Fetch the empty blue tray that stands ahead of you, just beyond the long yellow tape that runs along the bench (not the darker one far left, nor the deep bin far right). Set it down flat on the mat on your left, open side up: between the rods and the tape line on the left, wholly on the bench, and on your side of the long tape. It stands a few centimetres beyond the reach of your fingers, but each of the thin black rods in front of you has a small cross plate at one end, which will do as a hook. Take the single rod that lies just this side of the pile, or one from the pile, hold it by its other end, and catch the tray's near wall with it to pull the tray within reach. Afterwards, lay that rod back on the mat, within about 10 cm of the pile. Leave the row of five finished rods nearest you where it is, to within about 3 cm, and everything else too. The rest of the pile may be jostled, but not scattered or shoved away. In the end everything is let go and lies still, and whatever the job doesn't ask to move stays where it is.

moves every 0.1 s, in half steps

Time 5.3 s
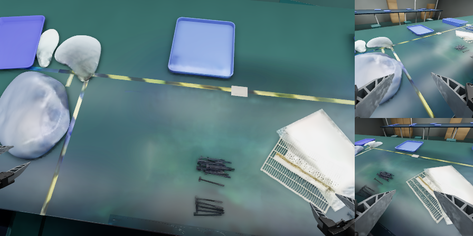C564 R603667270477560576596503527082e589594157 L385664301550558564579498439083e381575209

R482504504496494497500
R465510509491486491500
R430516517486474484492
R406524522479466477492
R385526527477458475488
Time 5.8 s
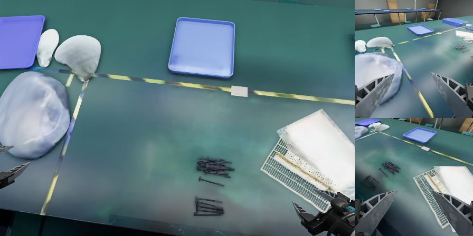C564 R589671273474573563590495544073e596592164 L385664301550558564579498439083e381575209

R377526528475454475492
R373526529474454473489
R373526531474452473492
R369526531475450475489
R371524533474450473492
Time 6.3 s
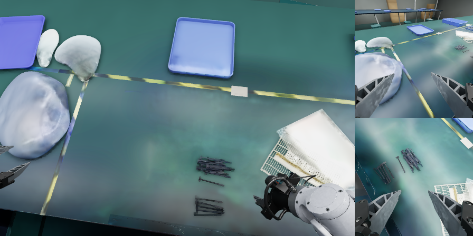C564 R561679279476592532566492574057e614591198 L385664301550558564579498439083e381575209

R371526531474450473489
R373528531476448471492
R377542530478450473489
R378554526478454475492
R407568514484468484492e389502666
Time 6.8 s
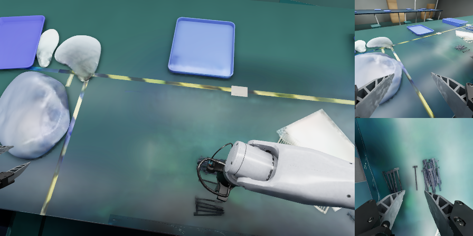C564 R533689286490599505534498594040e605589255 L385664301550558564579498439083e381575209

R428572507491480491500e402504614
R472558504497490492500
R480542501
R496524497e480498517
R497508496e485488512
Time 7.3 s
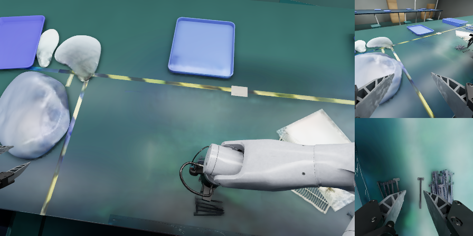C564 R526700287493600502528500596038e592591269 L385664301550558564579498439083e381575209

hold
hold
hold
hold
R507516509500500500488
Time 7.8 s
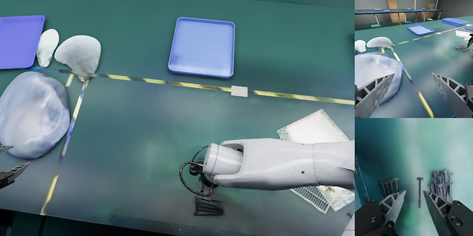C564 R526700288493600502528500596035e591590270 L385664301550558564579498439083e381575209

R513530519498500500488
R512536517498500498486e474494520
R508536511500500498492e473494522
R505528507502498498493
R504522501
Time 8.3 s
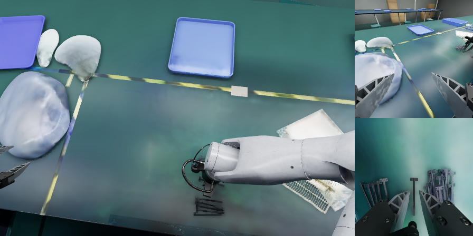C564 R528708291493600502528500596018e587590273 L385664301550558564579498439083e381575209

R502514498500500500482
R500506498500500500483e493496505
R500502500500500500494e493494505
hold
hold
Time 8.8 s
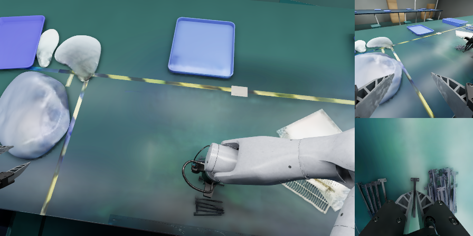C564 R528709291493600502528500596003e586589273 L385664301550558564579498439083e381575209

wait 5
R500480498 L516500502502502502500
R500458498 L533500502505502505500
R494428515495514507497 L565500504511504509493
R488412528488530514497e518442482 L585502503515508510493
R482434547486542518497e513462488 L609504502515510510490
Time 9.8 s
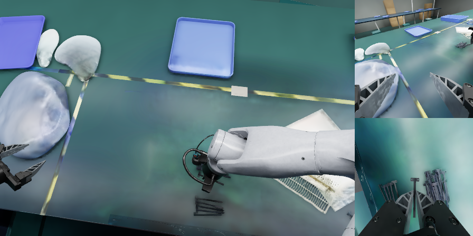C564 R525695292487599496541509591003e589582271 L398665303548556567577510437075e382573207

R481464555485548520497 L615504503516508512494
R482482549481552521497 L623502502518510514491
R480488547481552523497 L621502500518510514494
R480488545481552523497e502510500 L621502502518510512490
R482488545479552521497e498506502 L624502504518510512493
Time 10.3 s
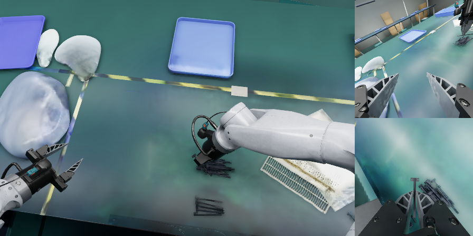C564 R519690304463593490573535559003e591584269 L426666305545551573569532435061e382574208

R484486547478550519497 L626502504518510512491
R480486545481550521497 L628502503518512512494
R479488543481552521497 L628502503518512512491
R482488545479552521497 L628502503518512512493
R482488545479550523497 L627502501518512512490
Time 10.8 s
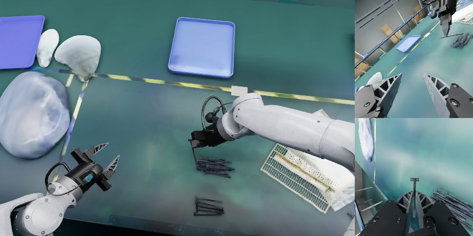C564 R513685316442581495581558513003e592588269 L455667307543544579558553438047e379585226

R482488545481550523497 L629502501518512512493
R483490543479552521497 L631502501516514512491
R481488541479552521497 L631502499516514512494
R481488541479550521497 L624506508515512510491
R481488541479548521497 L617512519513512508494
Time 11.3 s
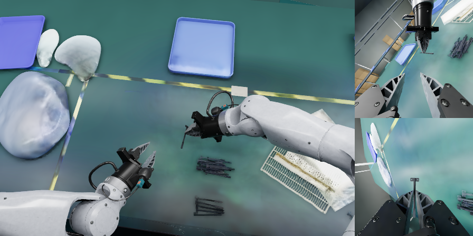C564 R508681327428569511562570466003e593593268 L484668310544538582546569444033e387603257

R485490536482542518497 L591516530509508505493
R486492530486538516497e530600452 L566518538506506503500
R490496517488530516497 L537516533
R495502505489520511497 L522512525
R498502502495508505497 L510506513
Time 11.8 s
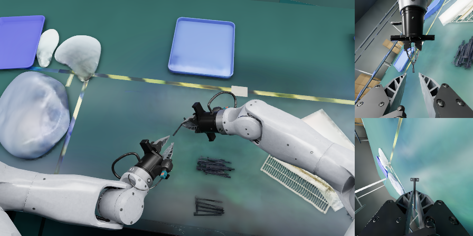C564 R505679334426563523543572445003e596607261 L496672317546536581542572445027e397612269

L505500505
R502504498
hold
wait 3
L511510519500500500491
L521520538500500498491
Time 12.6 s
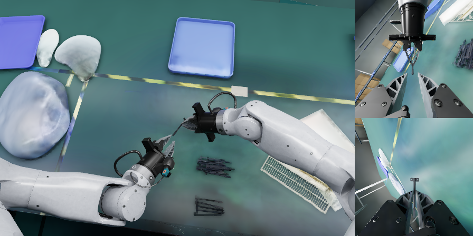C564 R505679334425562523543572445003e597608261 L497673319546536581542572444022e398612270

L524518543500500498490
L521514538500500500494
L513504521502500500484
L505500507502500500486
hold
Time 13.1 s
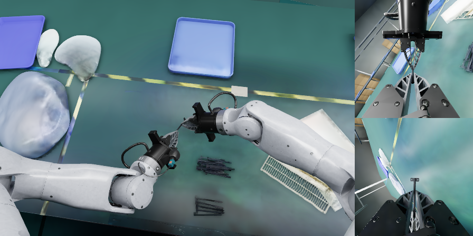C564 R505679334425562524542572445003e597608260 L501676325546536581543572445005e402614274

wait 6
R500500500500500500521
R500500500500500500521
R500500500500500500515
hold
hold
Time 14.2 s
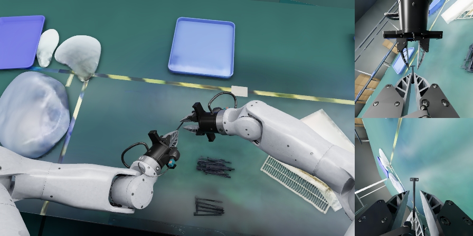C564 R505679334425562524542572445023e597608260 L501675326546535581543572445005e402614274

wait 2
R516488496500500500506
R529476490500500500506
R562456482503500496508e546490448 L500502518499500506496
R585446471509498493506e557480428 L499504536498502512496
R607462454520496483505 L500500577501504522496
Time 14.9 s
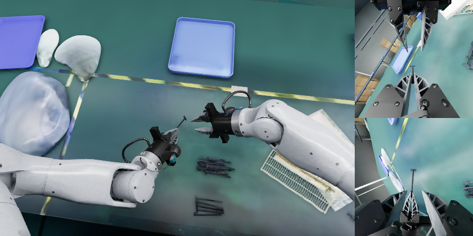C564 R517671328428565524548572450033e605605249 L501677330545540580537573442005e404612276

R615482438529492472500 L499502603500506532496
R616486430532490468500 L500496625501508536496
R614490429532490468500 L499496633501508538496
R613492427534490467500 L498496637503508540496
R613494425534490467500 L499498633501508540496
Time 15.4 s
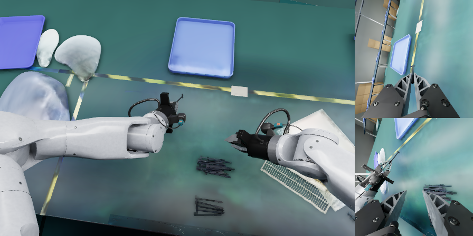C564 R544669311445574539572566479034e616594222 L501681359535556575506578438005e416603288

R615498420532490468500 L501500633501508536496
R615498420532490468500 L504500635502506534496
R615498420532492466500 L503508631502504528496
R615498420532492466500 L507512626503504522496
R615498420530492468500 L504516608504502516496
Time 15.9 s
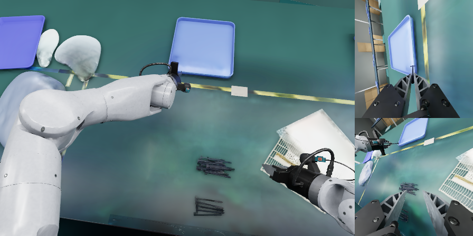C564 R571668292461573557590542508034e613582191 L502683391524564573483577438005e439600296

R616500418530492468500 L506522588503500508496
R614500418532492468505 L506522558
R614500418530494468505 L501514538
R601502428524496471500 L500508516
R587502440521496475500e468490460 L497502506
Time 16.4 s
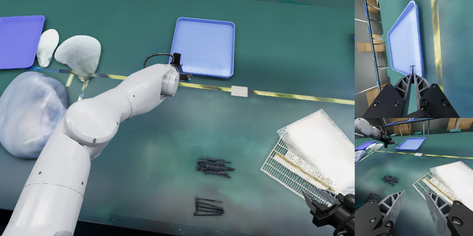C564 R596667274473563573596512525038e603571174 L503687402523564573482577439005e454607296

R559500458514496484500e478500471
R543498474511498489500
R521498489507500493500
R510500497
R504498501
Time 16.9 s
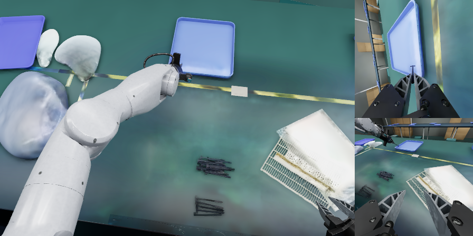C564 R603667269477560576596503526038e600571170 L503687402523564574482577439005e454607295

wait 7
L500516502
L500530502
L497536492502500500496
L494530487
L487518478
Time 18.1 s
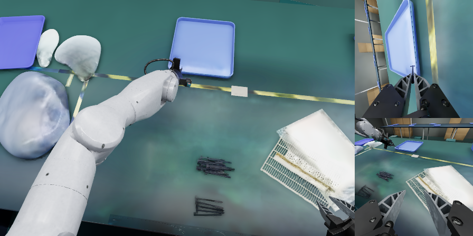C564 R603667270477560577596503526038e600571170 L503693400523563574482578440005e455610294

L480504472496498503496
L468496460486500504496
L459492449480500505496
L446490443477500507496
L444486439477500507496
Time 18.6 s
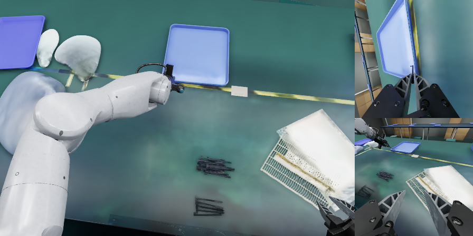C564 R603667270477560577596503526038e600571170 L494692388520574564478567430005e440601296

L441486437479498507496
L441488433478500505496
L438492426484500502496
L431494418488500500496
L430496410490502499496
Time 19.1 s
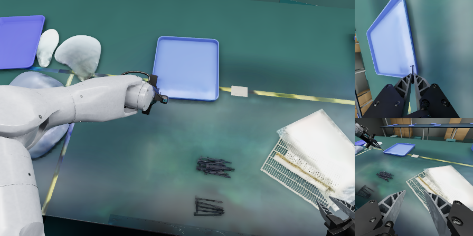C564 R603667270477560577596503526038e600571170 L479691369518583553476556421005e422591292

L428496411492500499496
L429498408492500497496
L429498406492500497496
L429496406492500497496
L431496408492500497496
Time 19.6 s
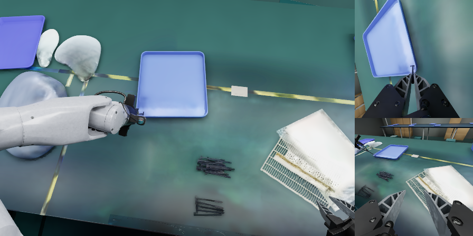C564 R603667270477560577596503526038e600571170 L462690347520586547475551418005e401586279

L431498408492500497496
L431498408492500497496
L431498406492500497496
L431498406491500495496
L431498406491498495496
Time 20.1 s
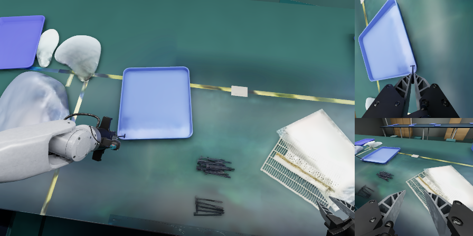C564 R603667270477560577596503526038e600571170 L444690324523589540473546415005e385586255

L431498408491498495496
L438496413493498495496
L441496421495496495496
L453496434495496495496
L460498445496496497496
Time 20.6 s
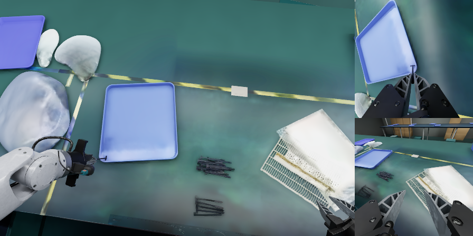C564 R603667270477560577596503526038e600571170 L430689304525590535474541413005e379596222

L471498462
L478500471
L491500493
L499500510
L502500512
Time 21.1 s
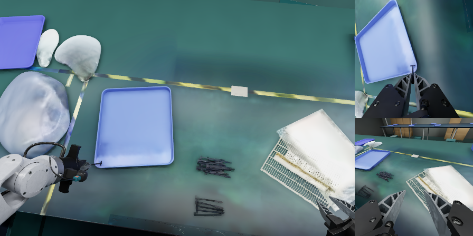C564 R603667270477560577596503526038e600571170 L427689301525590534475540412005e380598215

L501498508
L501498504
hold
L500496502
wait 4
L494500489
L487500479
L480504470
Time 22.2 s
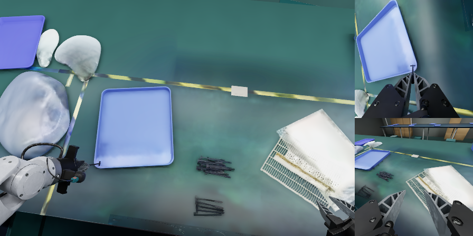C564 R603667270477560577596503526038e600571170 L425689299526590535475542413005e380598212

L477504465
L477506467
L482506470
L494504489
L504502503
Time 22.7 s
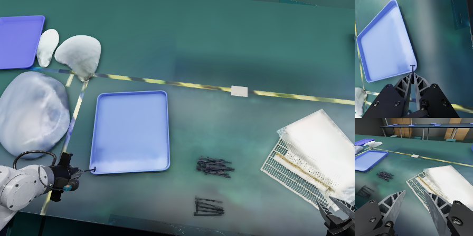C564 R603667270477560577596503526038e600571170 L422689295525590535475541412005e382598205

L505502505
L503500504
hold
hold
L501484510
L503466520
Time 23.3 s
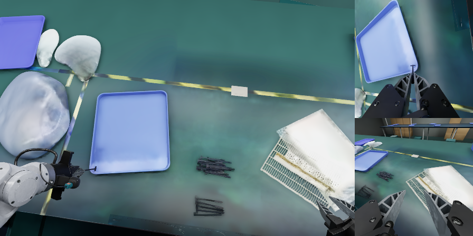C564 R603667270477560577596503526038e600571170 L423687296525591534475540412005e381598208

L529446533497500496496
L553438533495500493496
L593464518492500485496
L621496496487498481496
L632512478483498480496
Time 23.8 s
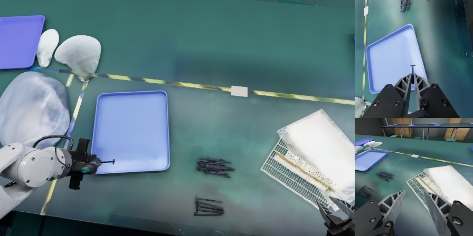C564 R603667270477560577596503526038e600571170 L443680299535589528484535408005e379595222

L632512478485500480496
L630512477485500480496
L630514475483500480496
L628516475484500482496
L626520473484500484496
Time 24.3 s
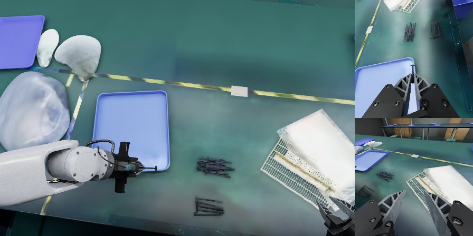C564 R603667270477560577596503526038e600571170 L477682295552584518495524403005e384587254

L626518473484500482496
L630518473483500480496
L630518475483498480496
L632516473483498478496
L632514473483498478496
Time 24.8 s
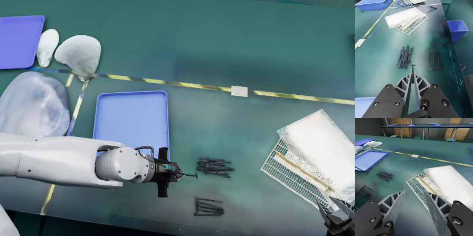C564 R603667270477560577596503526038e600571170 L509685290567574509502510401005e401593279

L632516475483498480496
L618528478485498482496
L600538481488498483496
L553556487493498491496
L517566492
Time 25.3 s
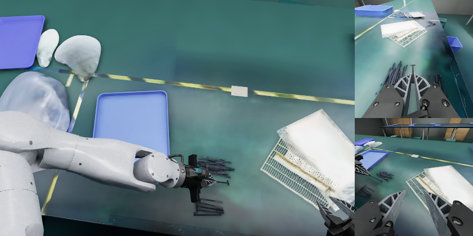C564 R603667270477560577596503526038e600571170 L532693287576565504504500400005e418607288

L489560495
L481546494
L479538497
L479544497
L481542496
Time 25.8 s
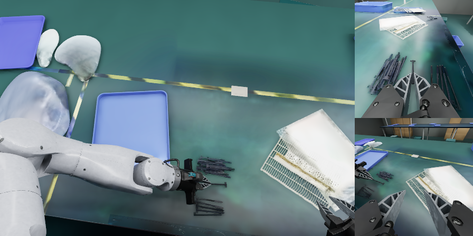C564 R603667270477560577596503526038e600571170 L529703286576565504505500400005e418612287

L485538496
L492524497
L496512497
L497506496
L497506496
L497506496
L497506496
L498506498
L498504498
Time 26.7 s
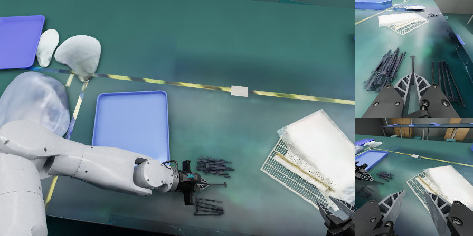C564 R603667270477560577596503526038e600571170 L528706286576565504505500400005e419613286

L498504498
L498504498500502502516
L498502498500502500516
L500498500500500498512
L502496502
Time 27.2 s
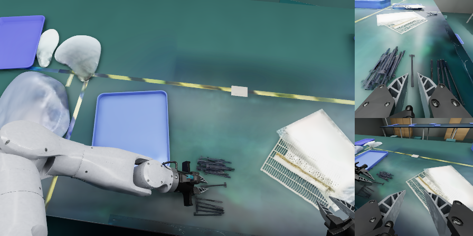C564 R603667270477560577596503526038e600571170 L527707286575566503504500400020e418613286

hold
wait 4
L492478501
L486458500
L455434498500500500507
L428420491500500500507
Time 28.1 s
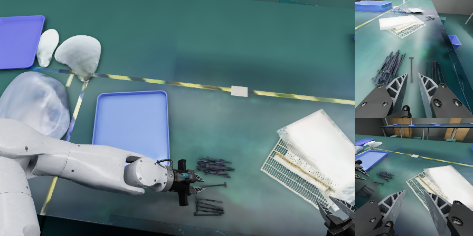C564 R603667270477560577596503526038e600571170 L521697284576565502504499400024e411607284

L414428493502498502510
L418440491502498500507
L439458494500500500506
L457472498
L482486500
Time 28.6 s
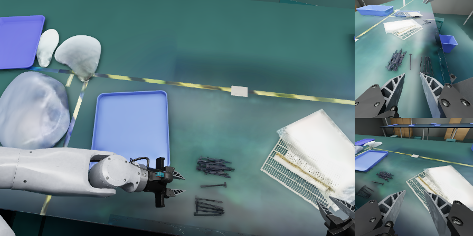C564 R603667270477560577596503526038e600571170 L506686283575566503504500400034e395597273

L494498501
hold
hold
hold
hold
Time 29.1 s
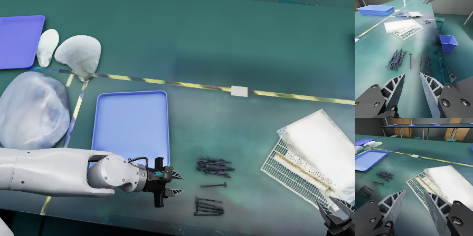C564 R603667270477560577596503526038e600571170 L506686283575566503504500400034e395596272

hold
hold
hold
hold
hold
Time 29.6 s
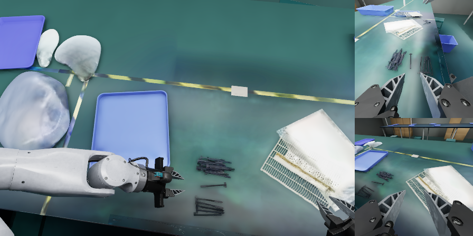C564 R603667270477560577596503526038e600571170 L506686282575566503504500400034e395596272

hold
hold
hold
hold
hold
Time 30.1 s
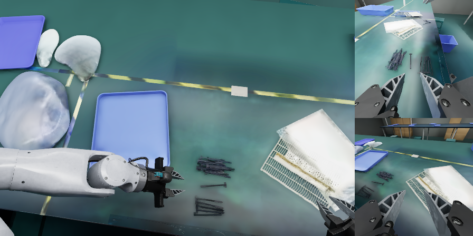C564 R603667270477560577596503526038e600571170 L506686282575566503504500400034e395596272

done
